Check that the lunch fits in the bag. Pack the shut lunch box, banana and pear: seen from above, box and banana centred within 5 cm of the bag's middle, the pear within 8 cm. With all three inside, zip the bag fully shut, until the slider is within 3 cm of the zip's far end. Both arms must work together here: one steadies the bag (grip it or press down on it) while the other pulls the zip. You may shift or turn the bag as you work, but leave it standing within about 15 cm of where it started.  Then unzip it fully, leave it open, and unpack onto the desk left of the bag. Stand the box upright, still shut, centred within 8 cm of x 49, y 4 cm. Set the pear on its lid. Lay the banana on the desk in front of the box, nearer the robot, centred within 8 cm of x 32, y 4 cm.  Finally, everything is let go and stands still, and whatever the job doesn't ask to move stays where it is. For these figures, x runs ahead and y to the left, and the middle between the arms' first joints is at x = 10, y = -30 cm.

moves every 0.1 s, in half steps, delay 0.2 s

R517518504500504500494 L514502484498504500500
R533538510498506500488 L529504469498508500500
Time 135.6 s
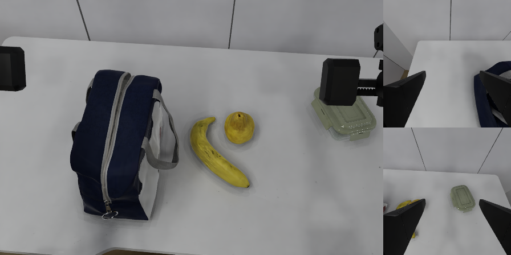C555 R570599346498563578600502500086 L422602355505570571600499495087

R554564516498510500488 L552506442496512500500
R567580521498512500488 L566508426492516501500
R575590522496514500488 L573508417492518501500
R575588522496512500488 L573508417492520501500
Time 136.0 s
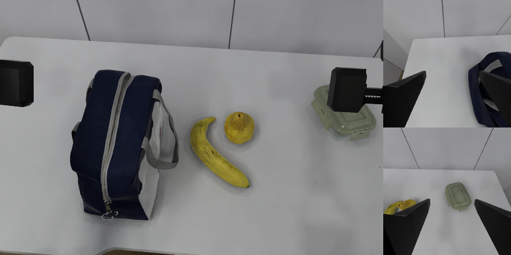C555 R576606347502564577600502496072 L428603349508572569599499489087

R573588522498512500488 L573508417494518501500
R573588520498514500488 L573510417492518501500
R573588520498514500488 L570510420492518501500
R573586522498514500494 L566508424494518501500
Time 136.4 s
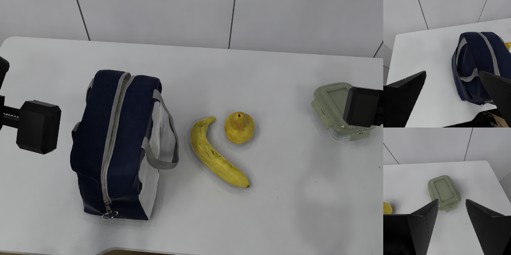C555 R593626352510565575599502485044 L445605330517576563597500474087

R557586524500510500488 L555504438496514500500
R543584525504506500488 L547504449496512500500
R525582527508502499488 L531502466496506500500
R515582529512502497495 L520502478498504500500
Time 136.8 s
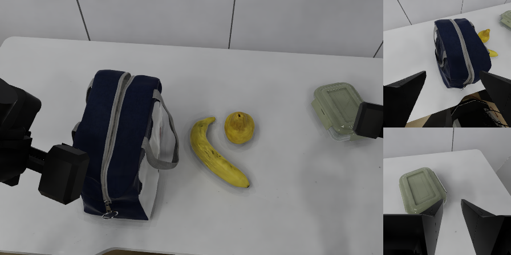C555 R606643356516566574597502476020 L457606316523578558593499464087

R509574531512500497488 L507500491
R510566533510500497505 L502500496
R506546532
R499530528
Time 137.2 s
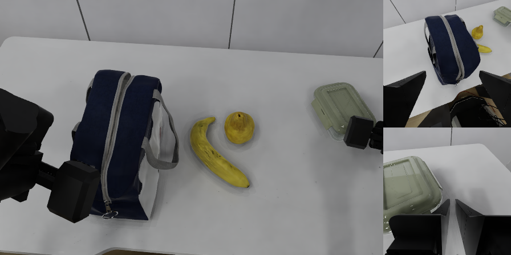C555 R608657361518560578597502476008 L461607311525579556592499461087

R486512516
R472504501
R465502494
R465500496
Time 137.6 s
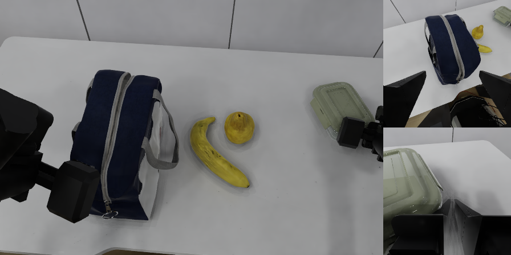C555 R608664365518559579597502476005 L461607311524579556592500461087

R467500496
R465500496
R475492477
R485484459
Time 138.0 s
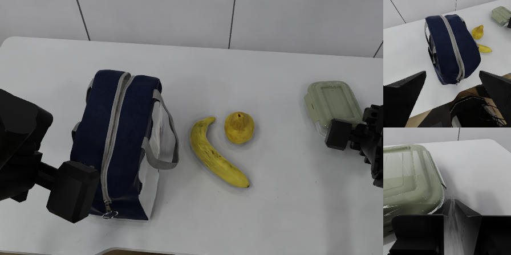C555 R601664364518559579597502476005 L461607311524579556592500461087

R488478449502500500540
R482480448502498500540
R461480454502494500540
R446480464504492500540
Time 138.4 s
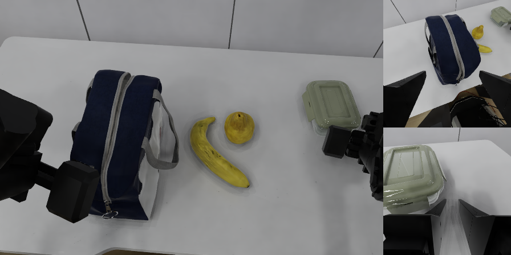C555 R598661356519558579597502476029 L461607311524579556592500461087

R438482469506492499531
R442482468506494499514
R449484473506494499500
R459488476504494500500
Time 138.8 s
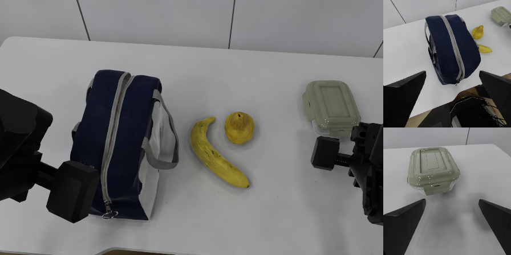C555 R587656349515555582598502481086 L461607311524579556592500461087

R472492485
R481496490502498498500
R491498495
hold
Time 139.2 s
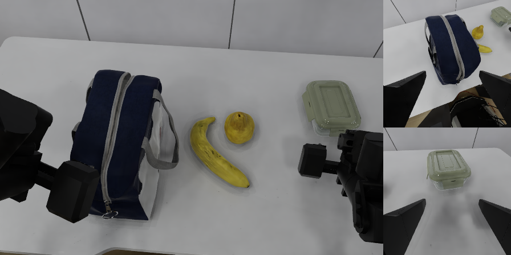C555 R580654345512553584599502485086 L461607311524579556592499461087

hold
hold
R509498509500490502500 L502508514498494500500
R518498518500482502500 L505516530498490500500
R523500530500474500500 L505528550496482500500
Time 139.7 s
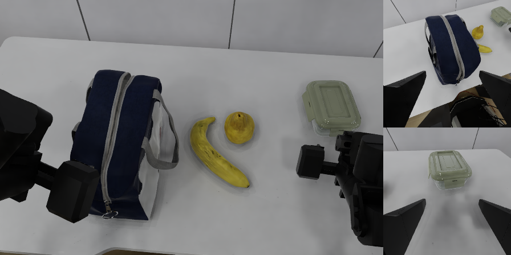C555 R580654345512553584599501485086 L461607312524579556592499461087

R522506538502472500500 L507536560496478500500
R516518538508482499500 L505546550496482502500
R504528538512490501500 L504550534496488502500
R502532534514498500500 L500556516498494500500
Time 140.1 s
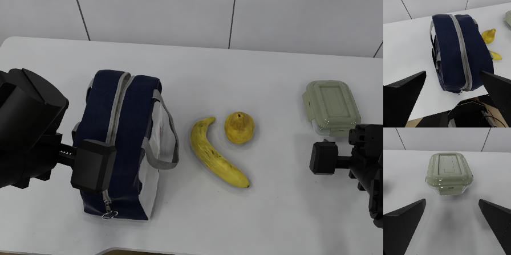C555 R584655351497552585600503501086 L462613322517580557596499473087

R500530534514500500500 L500560504
R500518534514500500500 L502560498
R502510534514500500500 L500560498
R500504532514500500500 L498536500500498500494
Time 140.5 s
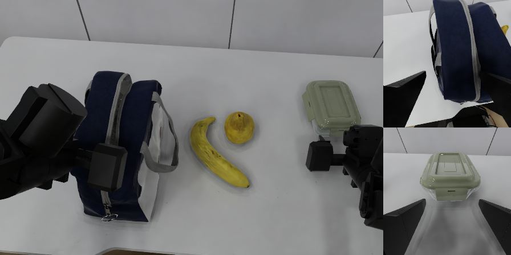C555 R584660357495545589600503504086 L462622325515581557597499477087

R499502530514500498500 L498514500500498500494
R499500526512500499500 L496500500498494496488
R501500524510500499500 L492502501497488492488
R502500516506500501500 L490500503497484490488
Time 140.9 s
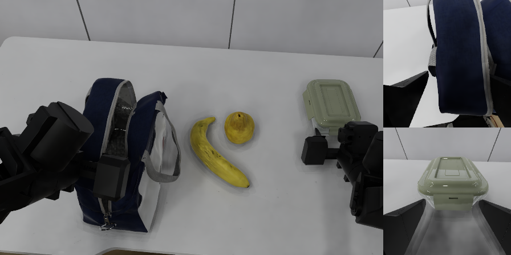C555 R584662363495536593600503504086 L462630325514581557597499478078

R501502512504500502500 L488502503497484490488
R501500506 L490500501497484490494
L490500501499484490488
L490500501499486492494
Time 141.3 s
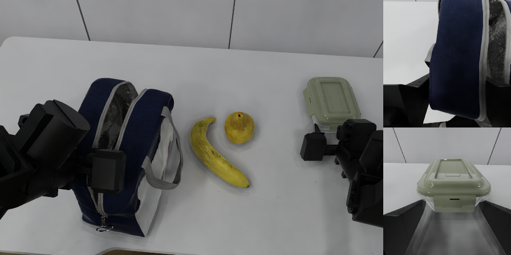C555 R584663366495531595600503504086 L459630326513581557599492488054

L490500503497486492488
L492500503497486492488
L494500501499488492494
L496500500499492494488
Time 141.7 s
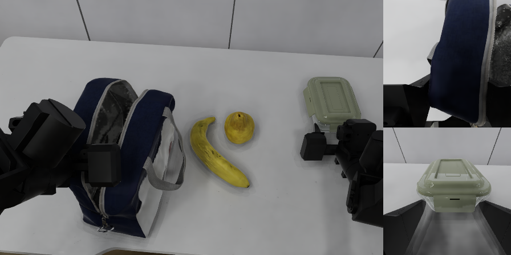C555 R584663367495531595600503504086 L457629326512581557599486498048

L496500500500496498494
L498500500500498500494
L498500500500500500494
L500500500500500500504
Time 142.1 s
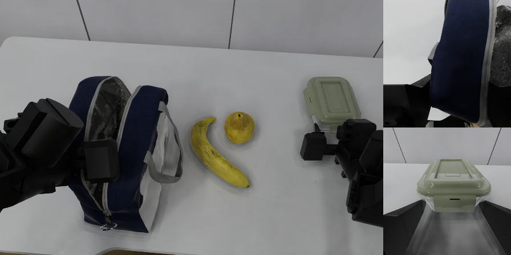C555 R584663367495531595600503504086 L457629327512581558599483503047

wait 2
R500500500500500500460
R500500500500500500460
R500500500500500500460
R500500500500502500460
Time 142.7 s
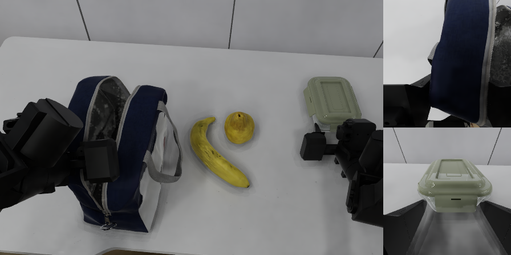C555 R584663367495531595600503504083 L456629327512581558599483503047

R500500500500502500460
R500500500
hold
hold
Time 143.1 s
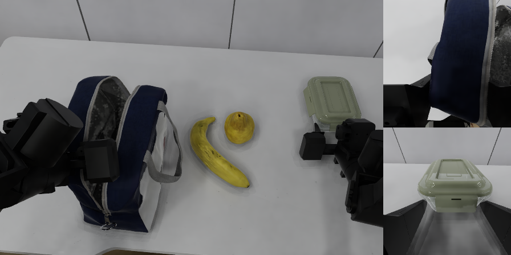C555 R584663367496531595600503503082 L456629327512581558599483503047

hold
R502476498
R502452498
R500416502 L496500504500500498500
R500392504 L493500507500502496500
R494384501502498498490 L487502509499504494500
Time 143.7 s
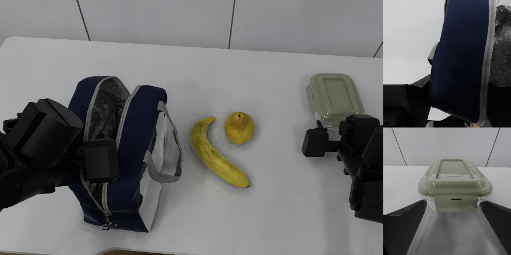C555 R584657366496532595600503503082 L456629327512581558598483504048

R490386497500496498490 L483500512499506494500
R456396483496484498490 L481500514499506492500
R428404472494476497490 L483502514499506492500
R403412460491468495490 L481502514499506494500
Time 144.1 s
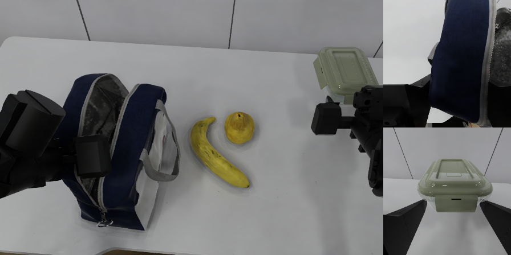C555 R583636366494533594600503505082 L454629329517581557598479501048

R394416455491464495490 L481502514499506494500
R390416452491462495490 L483502514499506492500
R388416452489462495490 L483502514499506492500
R388416452489464495490 L484500516499506492500
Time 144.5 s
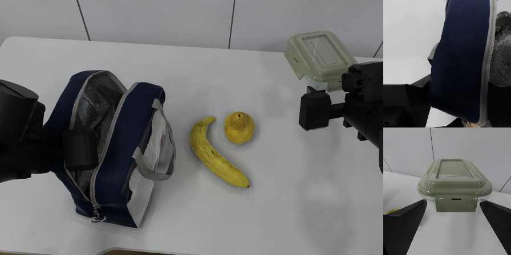C555 R567621360477539589597502524082 L451629331522580555597475498048

R390416450489464495490 L484500516499506492500
R390422450491462495490 L484500516499506492500
R390428450491462493490 L483502514499506492500
R390444452491462493490 L481502514499506494500
